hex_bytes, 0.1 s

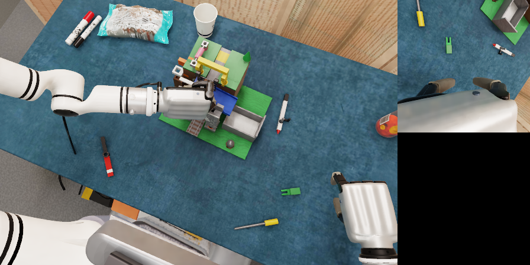R 298 581 47, -5 93 37, -13 -37 92, 29, tips -4 72 125, -2 124 132, -9 86 77, -27 86 72, -46 90 69. L 12 598 303, 38 50 78, 90 1 -44, 10, tips -2 78 132, 0 114 138, 10 86 85, 28 87 81, 46 93 78. Camera 767, 0 95 30, 100 0 0

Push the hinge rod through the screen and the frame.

800800800800800800A028008008008008008008008008008008008008008008008038048097F780C7FBFFF800800800800800800800800800800800800800800800
